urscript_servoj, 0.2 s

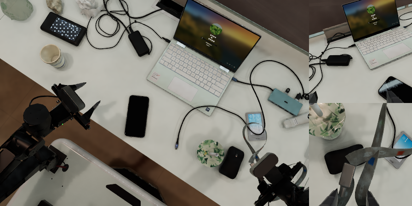R joints -16 101 102 -83 -30 -91, 357 -328 203, 23 43 -87, 95 -28 12, 30. L joints -5 34 29 -11 10 13, 277 253 216, 93 -25 -28, -31 -94 -17, 72. Camera 208 -34 1007, 19 12 -97, 53 -85 0
servoj([-0.2861, 1.7660, 1.7715, -1.4480, -0.5154, -1.5935]) # right
rq_move(168) # right
servoj([-0.0912, 0.5883, 0.5011, -0.1843, 0.1702, 0.2327]) # left
rq_move(46) # left

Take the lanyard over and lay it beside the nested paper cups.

servoj([-0.1501, 1.6692, 1.7280, -1.4294, -0.5062, -1.4992]) # right
rq_move(255) # right
servoj([-0.1317, 0.7594, 0.7074, -0.3412, 0.2406, 0.3245]) # left
rq_move(71) # left
